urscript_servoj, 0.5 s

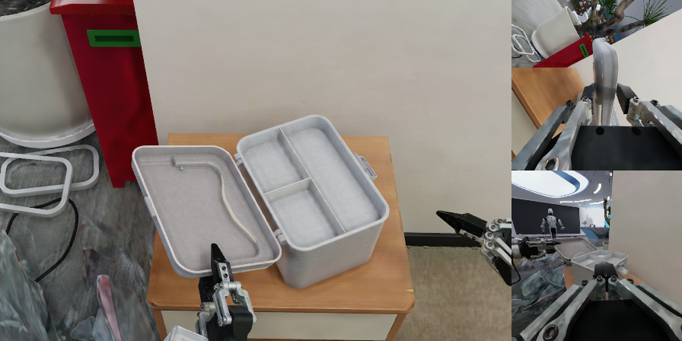R joints -16 60 6 71 39 -12 -50, 704 -67 630, 50 86 3, 86 -50 7, 0. L joints 43 -72 -11 -114 -73 -14 -51, 657 232 604, 98 21 -3, 11 -41 91, 32. Camera 301 195 1263, 60 -3 -80, -2 -100 2
servoj([-0.2803, 1.0557, 0.1080, 1.2335, 0.6762, -0.2082, -0.8725]) # right
rq_move(255) # right
servoj([0.7444, -1.2495, -0.1969, -1.9825, -1.2736, -0.2523, -0.8823]) # left
rq_move(175) # left

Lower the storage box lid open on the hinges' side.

servoj([0.8859, -1.2445, -0.3475, -1.9814, -1.6560, -0.2731, -0.6054]) # left
rq_move(176) # left
